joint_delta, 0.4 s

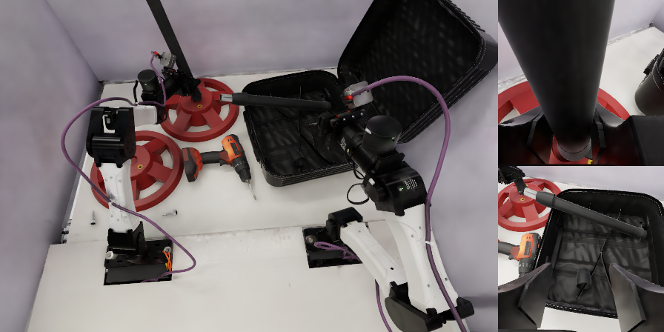R joints 13 30 55 -37 -4 0, 211 -242 330, 94 28 -21, 29 -96 -1, 67. L joints -8 130 84 44 34 -12, 595 130 145, 75 -66 -4, -63 -74 22, 35. Camera -200 -33 870, 49 -2 -87, -7 -100 -2

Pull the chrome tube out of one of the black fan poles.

R500500500500500500501 L504514505503517486465
